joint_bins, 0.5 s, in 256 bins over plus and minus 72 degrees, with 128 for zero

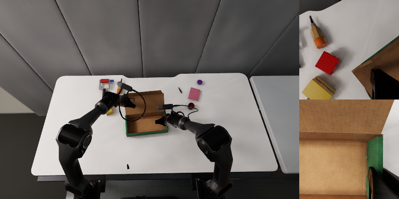R joints 32 114 -60 -22 24 44, 358 -101 47, 37 6 -93, 12 -99 -2, 9. L joints -21 108 -77 -1 30 8, 440 122 130, 43 -22 -88, -46 -89 0, 0. Camera -46 5 1025, 49 -1 -87, 0 -100 1

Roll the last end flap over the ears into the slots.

128 128 128 128 128 129 0 128 128 128 128 128 128 0
